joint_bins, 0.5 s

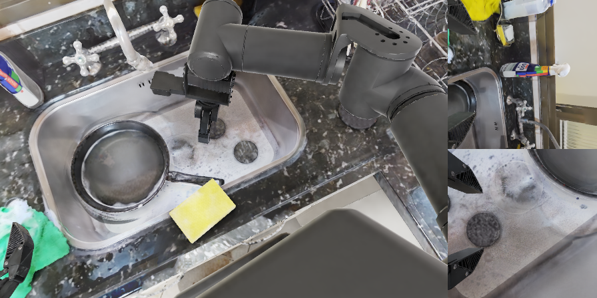R joints -74 -22 80 -75 -74 83 -1, 481 -97 52, 3 5 -100, 79 -61 -1, 84. L joints 33 18 52 -157 45 55 -23, 371 337 314, 92 -25 -29, -26 -97 1, 108. Camera 146 24 821, 31 -15 -94, -45 -89 0

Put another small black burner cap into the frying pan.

111 137 159 147 116 119 138 199 128 128 128 128 128 128 128 255
